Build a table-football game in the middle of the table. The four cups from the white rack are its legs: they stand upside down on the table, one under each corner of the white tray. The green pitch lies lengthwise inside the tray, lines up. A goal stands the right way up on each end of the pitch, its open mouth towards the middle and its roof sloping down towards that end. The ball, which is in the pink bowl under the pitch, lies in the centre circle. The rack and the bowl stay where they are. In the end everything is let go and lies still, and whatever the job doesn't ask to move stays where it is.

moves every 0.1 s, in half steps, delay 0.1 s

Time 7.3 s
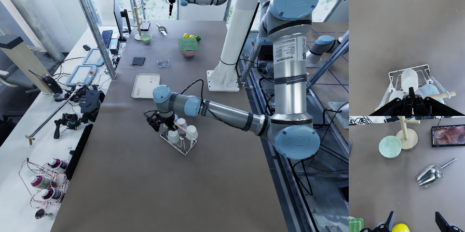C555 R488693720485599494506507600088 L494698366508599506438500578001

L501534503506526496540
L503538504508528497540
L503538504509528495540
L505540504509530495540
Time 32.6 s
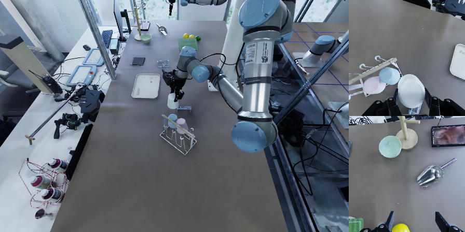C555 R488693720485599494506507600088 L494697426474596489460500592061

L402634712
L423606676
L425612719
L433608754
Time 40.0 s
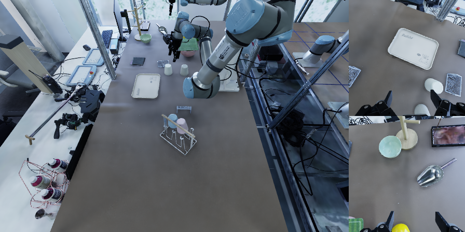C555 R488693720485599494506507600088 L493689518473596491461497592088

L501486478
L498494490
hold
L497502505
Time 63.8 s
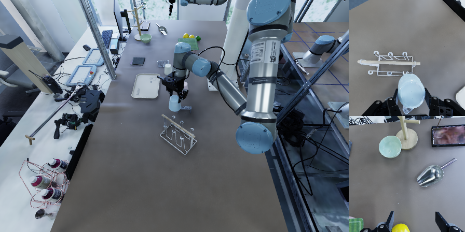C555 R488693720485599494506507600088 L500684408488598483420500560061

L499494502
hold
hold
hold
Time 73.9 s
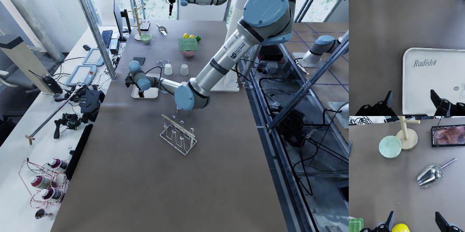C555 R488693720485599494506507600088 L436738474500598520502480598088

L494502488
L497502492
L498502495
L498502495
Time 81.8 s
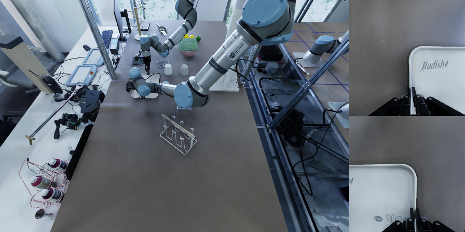C555 R438749546499598479503521598009 L435748473500598520503480598008

R500496500500500500492 L504494497502500501492
R500496500500500500492 L504494497502500501492
L504494497
L501494498
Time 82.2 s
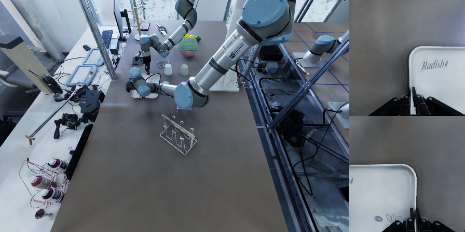C555 R438749546499598479503521598009 L436748472500598520503480598009

L500496500
hold
R499498502 L500492500
R499494502 L500488500
R499484502 L500478500
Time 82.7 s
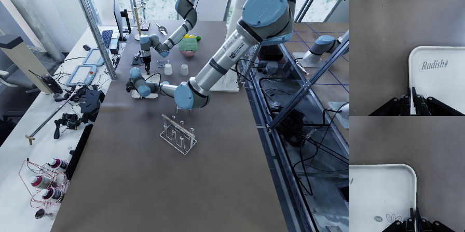C555 R438748546499598479503521598009 L436748472500598520503480598008

R499474502 L498470499
R503456504500502500492 L496452500501502498492
R507440503500504500492 L495438502501506498492
R509418504 L498416504
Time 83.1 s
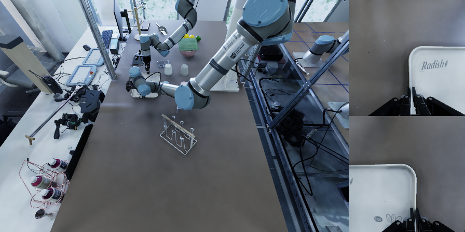C555 R439745546499598480504520598009 L436744472501598520503480598008

R513400506 L503398504
R523384507 L517382506
R535374510 L531372508
R559374517 L558372514
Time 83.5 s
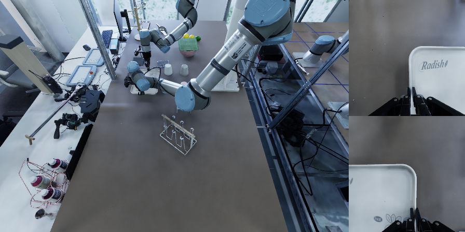C555 R440735546499598480505520598009 L436734472501598520505480598008

R579380520 L579378520
R594390525 L594388522
R603398526 L603396525
R603408526 L603406525
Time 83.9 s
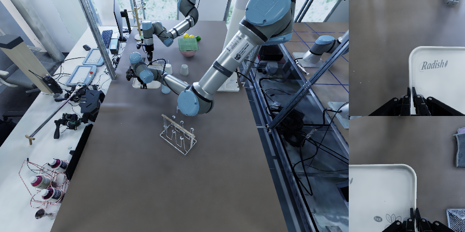C555 R450719548499598480505520598009 L446718475501598520505480598008

R601416526 L603414525
R577440519 L578438517
R551460513 L554458512
R530478507 L531476506
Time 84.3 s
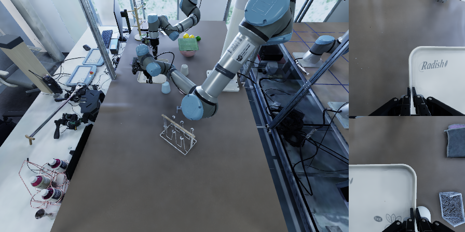C555 R461710551499598479505521598009 L457709477501598521505479598008

R515490505 L516488503
R507496503 L508494502
R504498502 L504498500
hold
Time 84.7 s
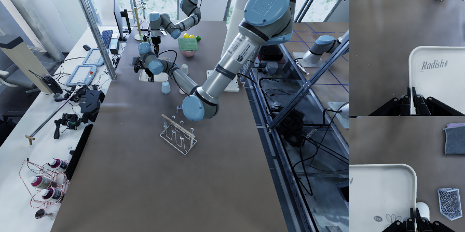C555 R463708551499598479505521598009 L458707478501598521505479598008

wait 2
R512506503 L513502502
R523508507 L524506505
R533512509 L534508507
R539514512 L540510510
R543514512 L541510511
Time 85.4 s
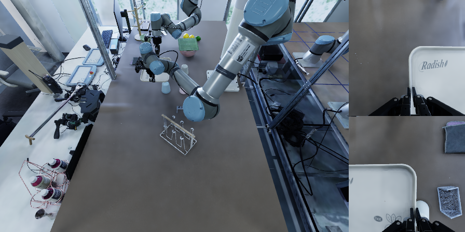C555 R465709552499598479505521598009 L461708478501598521505479598008

R543514512 L544512510
R545514512 L546512511
R543514512 L544512510
R543514512 L544512510
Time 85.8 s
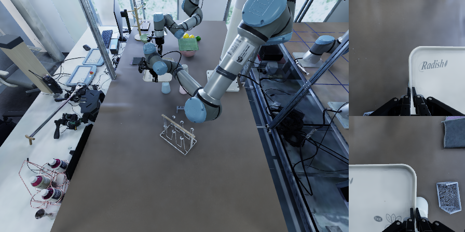C555 R471711553499598479505521598009 L467710480502598521505479598008

R545514512 L544512510
R545516512 L546512511
R543516512 L543512512
R543516512 L543512512
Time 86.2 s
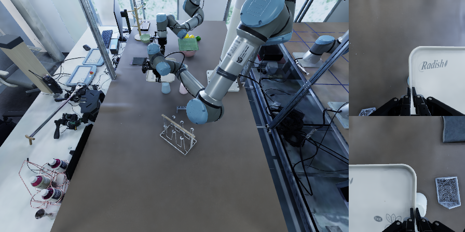C555 R476712554499598479505521598009 L472711481502598521505479598008

R543516512 L543512512
R545516512 L546514511
R543514512 L544514510
R543516512 L544514510
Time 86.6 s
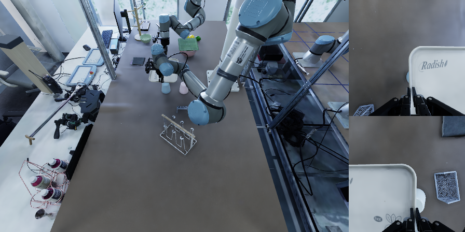C555 R481714556499598479505521598009 L477713482502598521505479598008

R543516512 L544514510
R545516512 L544514510
R543516512 L541514511
R543516512 L543516512
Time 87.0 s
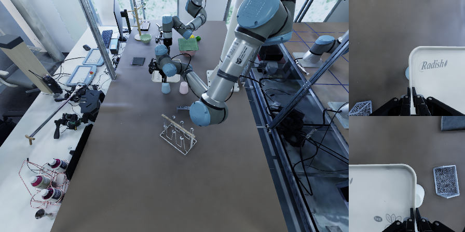C555 R487716557499598479505521598009 L483715483502598521505479598008

R543518512 L542516509
R543518512 L544518510
R541518511 L542516509
R541520511 L542518509
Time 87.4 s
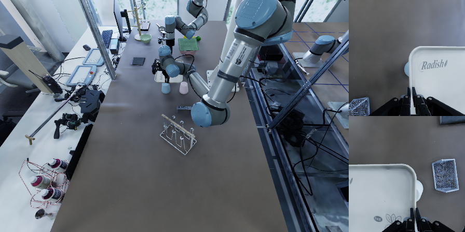C555 R492718558499598479505521598009 L488717485502598521505479598008

R541520511 L541518511
R541522511 L541520511
R539522512 L540520510
R539524512 L538524509
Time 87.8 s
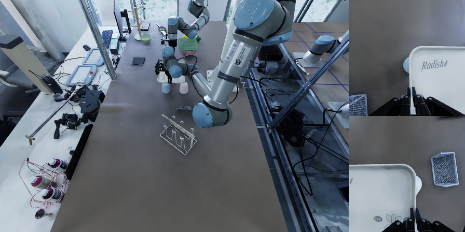C555 R497720559499598479505521598009 L493719486502598521505479598008

R537528511 L538526509
R537530511 L536528508
R535530510 L534528507
R525528507 L526526506
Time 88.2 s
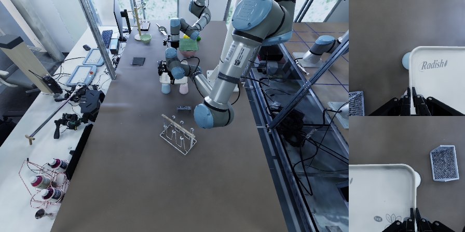C555 R501723560499598479505521598009 L497722487502598521505479598008

R517526506 L516524503
R509520504 L508520502
R504518502 L504516500
R502512501500500500524 L502512501499500502524
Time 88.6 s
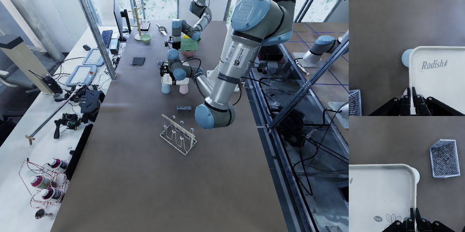C555 R504726561499598479505521598009 L499725488502598521505479598008

R499508502500500500524 L500508500499500502524
R499506502500500500524 L500504500500500500524
R499504502500500500524 L498502499500500500524
R499504502500500500517 L498502499500498500520
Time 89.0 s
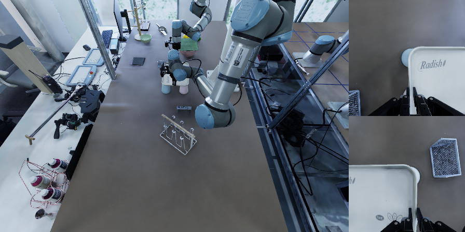C555 R504727561499598479505521598030 L500725488501598521505479598026

L499502497500498500506
hold
hold
hold
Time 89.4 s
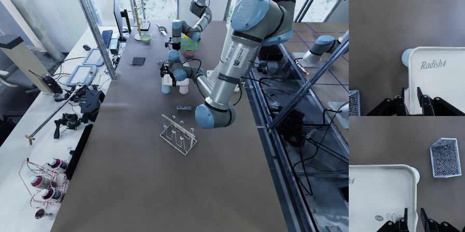C555 R504727561499598479505521598032 L500726488501598521505479598032

hold
hold
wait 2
R500490500500500500513 L499490502500502500513
R500482500500500500513 L499482502500502500513
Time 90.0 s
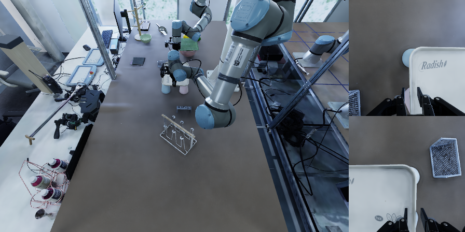C555 R504727561499598479505521598032 L500726487501598521505479598032

R500462500500500500540 L499462502500502500540
R498442499500500500540 L499440502500500500540
R498414513500500500540 L498414490500500500540
R499394522500500500540 L498394477500500500540
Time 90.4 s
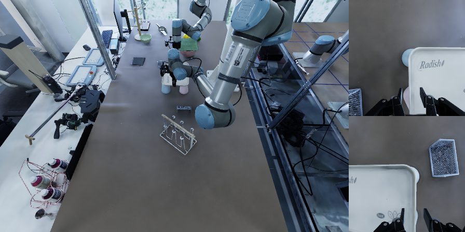C555 R504724561499598480505521598051 L500722487501598520505480598048

R500378551500500500532 L498378448500500500536
R501368578500500500517 L495370422500500500522
R502398572500500500510 L498398430500500500514
R501428554 L498428448500500500507
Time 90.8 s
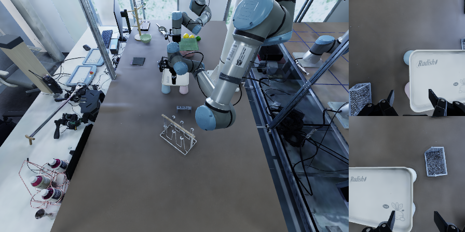C555 R504709567499598480505520598087 L499707481501598520505480598086

R502458532 L499458469
R501478516 L499478484
R500488509 L500490491
R498494504 L500494496
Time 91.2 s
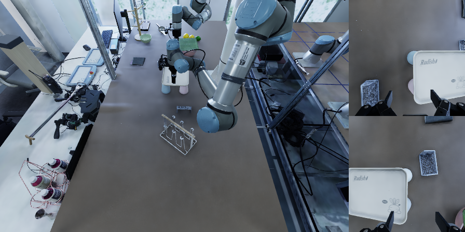C555 R504704571499598479505521598088 L499702477501598520505480598087

R498496504
hold
hold
hold
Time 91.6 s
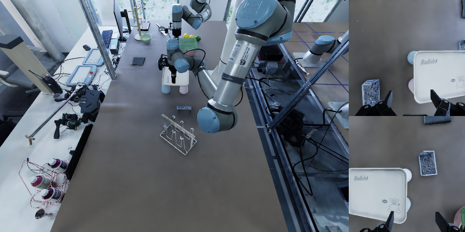C555 R504703572499598479505521598088 L499702477501598520505480598087

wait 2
R500504504
R499508517503498499500
R498514541506494496500
R497520572510488494500
R498528603513484491500
R499532632515478487500
R502534660515476483500
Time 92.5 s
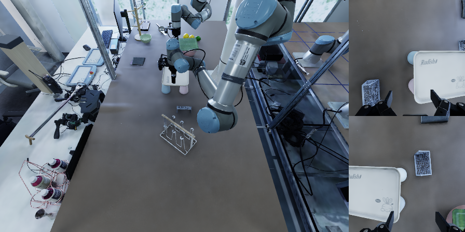C555 R504705579502598483501517599088 L499702477501598520505480598087

R509534683515472478500
R516532700514472476500
R525528713508470473500
R535524720505470471500
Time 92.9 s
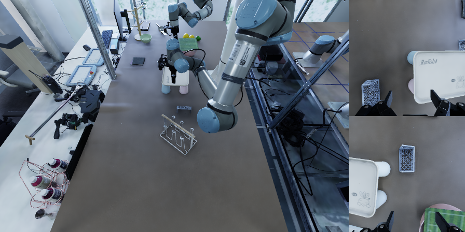C555 R505710603513599491490511599088 L499702477501598520505480598087

R545518723499472469500
R555510721495474469500
R562504715489476468500
R571498706483480470500
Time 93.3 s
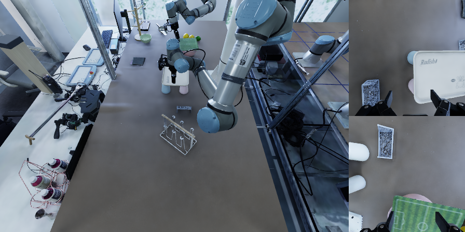C555 R509712626525597493481512597088 L499702477501598520505480598087

R575492692478482472500
R578488676474486476500
R579486661472490480500
R578484643469492485500
